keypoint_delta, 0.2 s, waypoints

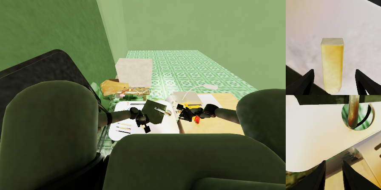R 320 624 337, -38 90 20, 47 0 89, 23. L -4 696 306, 0 100 1, -91 0 -41, 57. Base. Camera 726, 0 72 69, 100 0 0

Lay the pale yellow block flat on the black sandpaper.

R501501501497499494500500502 L502514497504500500496500496 B500500500
